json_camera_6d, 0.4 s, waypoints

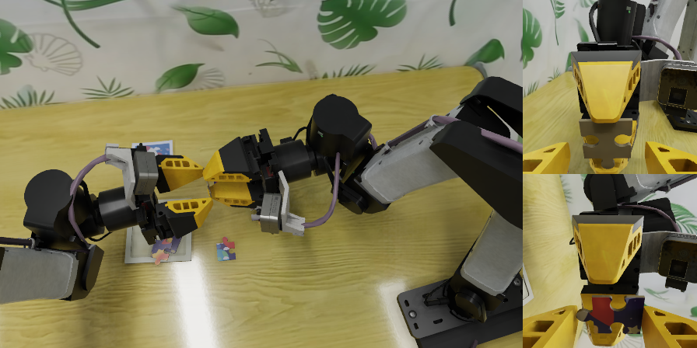R -65 13 633, -96 27 -10, -7 -55 -83, 39. L -85 19 634, 96 -25 11, 27 79 -55, 47. Camera 753, 0 -40 -92
{"right": {"position": [-0.065, 0.013, 0.633], "rotation": [0.275, 0.790, -0.548, -0.068, -0.553, -0.831], "gripper": 0.039}, "left": {"position": [-0.085, 0.019, 0.634], "rotation": [-0.048, -0.563, -0.825, 0.269, 0.788, -0.553], "gripper": 0.047}}

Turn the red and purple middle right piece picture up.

{"right": {"position": [-0.049, 0.012, 0.637], "rotation": [0.217, 0.699, -0.682, -0.143, -0.668, -0.730], "gripper": 0.036}, "left": {"position": [-0.111, 0.026, 0.632], "rotation": [-0.040, -0.603, -0.797, 0.327, 0.746, -0.581], "gripper": 0.049}}
